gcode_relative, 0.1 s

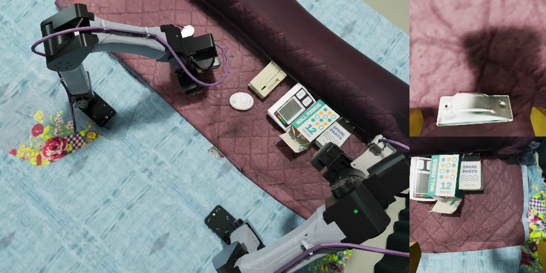R 272 -353 304, 45 -1 -89, -1 -100 0, 93. L 275 116 25, 14 -8 -99, -49 -87 0, 86. Camera 34 -156 1038, 12 11 -99, 67 -75 0

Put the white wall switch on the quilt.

T2 G91 G1 X0.0 Y0.0 Z0.0 A0.0 B0.1 C-0.1 S85.9
